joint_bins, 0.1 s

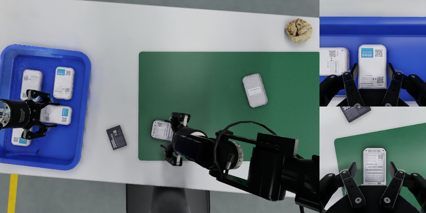R joints 54 -1 -17 71 -120 24 -1, 232 16 48, 5 42 -91, 99 -14 -1, 74. L joints -49 25 45 -24 -55 -37 36, 274 376 18, -2 -34 -94, -100 7 0, 67. Camera 307 31 695, 1 1 -100, 4 -100 -1

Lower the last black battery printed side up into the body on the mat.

128 128 128 128 128 128 128 217 125 130 129 123 129 129 126 192
